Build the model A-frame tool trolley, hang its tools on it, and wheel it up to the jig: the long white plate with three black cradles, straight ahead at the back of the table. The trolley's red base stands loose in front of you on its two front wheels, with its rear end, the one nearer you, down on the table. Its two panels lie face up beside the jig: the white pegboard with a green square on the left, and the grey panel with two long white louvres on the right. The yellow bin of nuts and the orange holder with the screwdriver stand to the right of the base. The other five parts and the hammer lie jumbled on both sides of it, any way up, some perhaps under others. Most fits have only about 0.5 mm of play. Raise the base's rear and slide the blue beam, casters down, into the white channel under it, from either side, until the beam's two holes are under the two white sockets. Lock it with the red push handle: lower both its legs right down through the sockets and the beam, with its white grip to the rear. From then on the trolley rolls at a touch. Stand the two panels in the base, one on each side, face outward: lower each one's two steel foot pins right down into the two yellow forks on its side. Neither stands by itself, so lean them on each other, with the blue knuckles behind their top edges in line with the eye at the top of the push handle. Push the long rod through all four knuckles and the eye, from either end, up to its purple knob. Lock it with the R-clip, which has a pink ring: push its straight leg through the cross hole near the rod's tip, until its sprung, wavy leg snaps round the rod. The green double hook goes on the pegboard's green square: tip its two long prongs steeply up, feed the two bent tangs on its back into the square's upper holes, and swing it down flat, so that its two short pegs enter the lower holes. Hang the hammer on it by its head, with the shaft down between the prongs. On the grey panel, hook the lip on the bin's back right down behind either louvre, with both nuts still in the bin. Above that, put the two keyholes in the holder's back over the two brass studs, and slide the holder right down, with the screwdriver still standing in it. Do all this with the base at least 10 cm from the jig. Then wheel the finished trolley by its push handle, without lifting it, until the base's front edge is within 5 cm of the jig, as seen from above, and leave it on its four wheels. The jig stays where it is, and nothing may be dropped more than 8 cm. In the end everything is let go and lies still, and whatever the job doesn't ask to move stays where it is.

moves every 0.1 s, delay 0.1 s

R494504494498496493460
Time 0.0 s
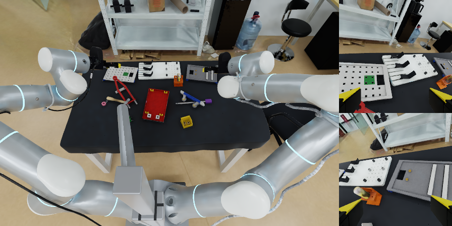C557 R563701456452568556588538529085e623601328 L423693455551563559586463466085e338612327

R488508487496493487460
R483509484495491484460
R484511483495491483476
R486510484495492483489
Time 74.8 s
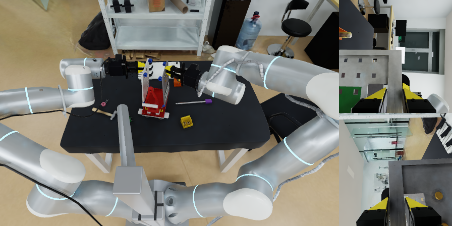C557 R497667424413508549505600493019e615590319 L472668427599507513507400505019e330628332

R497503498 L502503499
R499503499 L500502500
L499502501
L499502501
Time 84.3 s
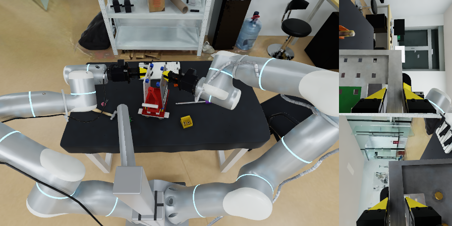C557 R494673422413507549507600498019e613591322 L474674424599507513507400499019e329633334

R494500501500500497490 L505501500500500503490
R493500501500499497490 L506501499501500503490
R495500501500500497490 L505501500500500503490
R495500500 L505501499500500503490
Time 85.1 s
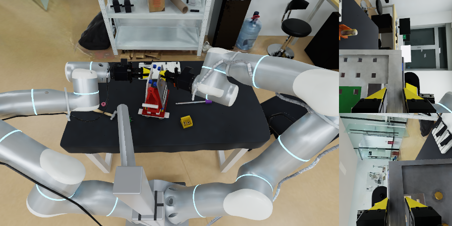C557 R491673422414514549514599497019e607589322 L478674423598514513514401498019e332630336

R494501501500499497490 L505502500501500503490
R493501501501500497490 L505502501501499503490
R500500500500500500490 L500500500500500500490
R500500500500500500490 L500500500500500500490
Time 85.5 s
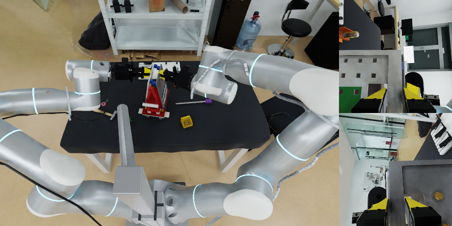C557 R490674423415517549517598497019e605588322 L479674424598517514518402497019e333629337

hold
hold
hold
hold
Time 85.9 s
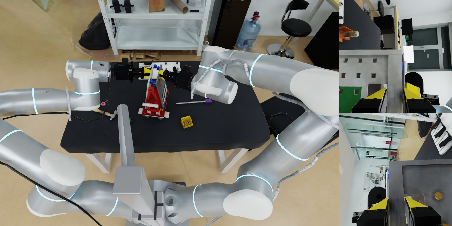C557 R490674423415517549517598497019e605588322 L479674423598517514518402497019e333628336

R497500500500500499490 L502501500500500501490
R495501501500500498490 L504501500500500503490
R495501500 L505501499
R500500500500500500490 L500500500500500500490
R500500500 L500500500500500500490
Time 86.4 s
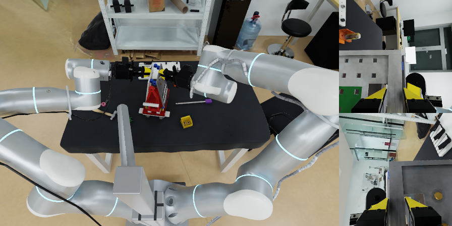C557 R490674424415518550519598496019e604588322 L479674424597519515520402497019e334627337

hold
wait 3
R498500500500500499490 L503501499500500502490
R496500500500500498490 L505501499
R495501500 L506501499501500502490
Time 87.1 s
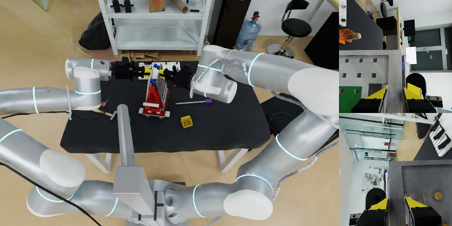C557 R490674424416519551519598496019e604588322 L479674425597520515521402497019e334627337

R500500500500500500490 L500500500500500500490
R500500500 L500500500500500500490
hold
hold
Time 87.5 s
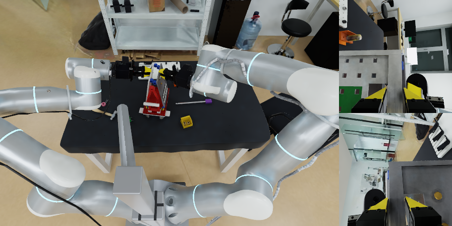C557 R490674425416519551520598496019e603587322 L479674425596521516522402497019e334627337

hold
R500500499
R500500498
R500500497501500500490
R501501496 L501500501
R501500498
hold
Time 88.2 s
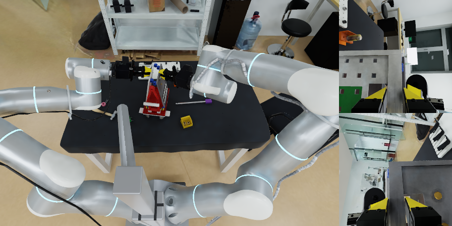C557 R490674424416519551520598497019e603587322 L479674425596521516522403497019e335626337

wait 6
R499500500 L501500500
R497500500501500499490 L502501500500500502490
R496501500 L503501500
R495501500500500498490 L503501500501500502490
R496501501 L503500500501500502490
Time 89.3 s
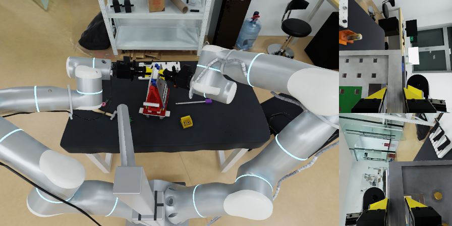C557 R490674424416519551521598497019e603587322 L481674425596523516524403496019e336626338

R495500500500500497490 L503501500500500502490
R497500500
R497500500
hold
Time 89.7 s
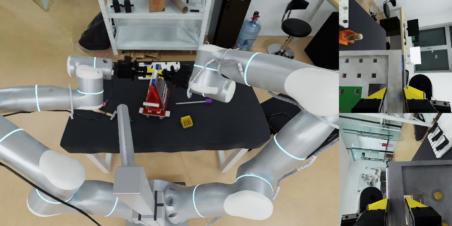C557 R488674424417522551523597496019e601587322 L482675425596525516526403496019e337625338

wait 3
R500500500500500500514
R500500500500500500512
R500500500500500500508
hold
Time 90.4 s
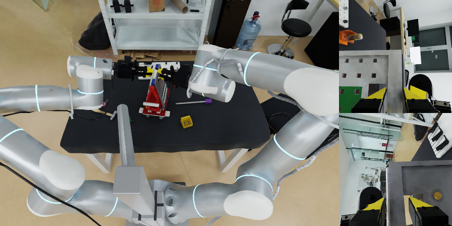C557 R488674424417522551523597497029e601587321 L482675425596525516526403496019e337625338

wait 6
R513497493
R525494485
R526493484
R527495484500498499513
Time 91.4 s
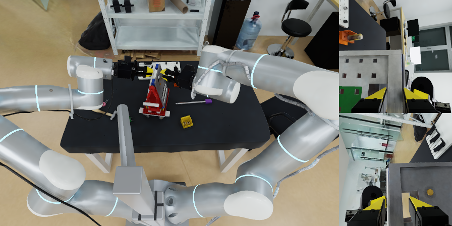C557 R494673421417522551524597497029e606587318 L482675425596525516526403496019e337625338

R531496483501496497513
R524497487501497498507
R517505493502492495500
R515513498504487490500
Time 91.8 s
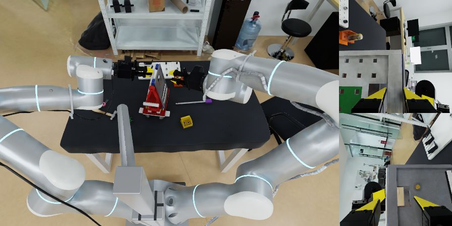C557 R504672416415525547528596500041e616588312 L482675425596525516526403496019e337625338

R517516502505486488500
R516516502504486488500
R517516503504486488500
R517517504505486488500
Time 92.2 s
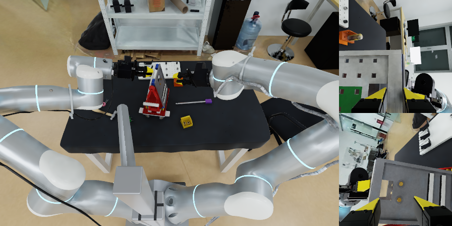C557 R510678416412538530543589514041e616588311 L482675425596525516526403496019e337625338

R518516505505487488500
R518516506504487488500
R518516506504487488500
R518516508504487487500
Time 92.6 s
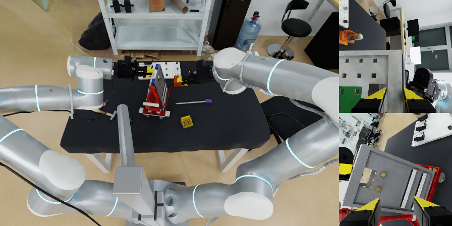C557 R517684417416552514554579530041e614588313 L482675425596525516526403496019e337625338

R518515507505486487500
R518515507505486488500
R518515507504487488500
R518516508504487488500
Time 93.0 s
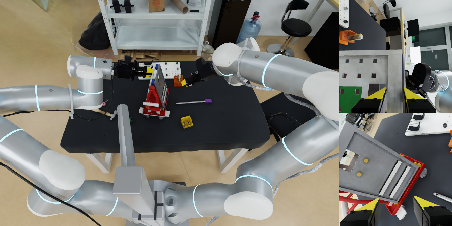C557 R524691418425566501559565547041e610587317 L482675425596525516526403496019e337625338

R517515507505486488500
R517516507505486487500
R517516506505487487500
R516516506504486488500
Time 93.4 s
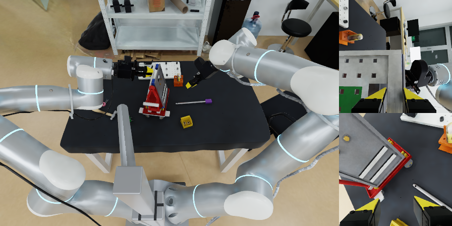C557 R531697421440579492558550564041e604587321 L482675425596525516526403496019e337625338

R516516505504486488500
R516515506505486487500
R516516504504486487500
R515516504504486487500
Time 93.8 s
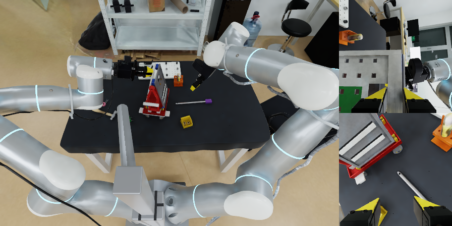C557 R538703422457590487551535579041e597587324 L482675425596525516526403496019e337625338

R516516504504486487500
R516516503504486487500
R516517502504486487500
R516518501504486487500
